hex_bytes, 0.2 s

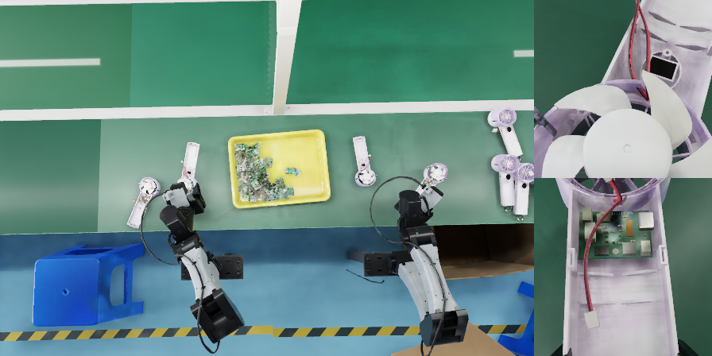R 498 1394 125, 45 73 51, 77 -3 -63, 40. L -257 1413 158, -4 55 83, 96 -21 19, 63. Camera 1475, 0 99 14, 100 0 0

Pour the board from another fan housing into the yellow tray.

8007FC7FE7F97FF80BBD37717348468427849017CF
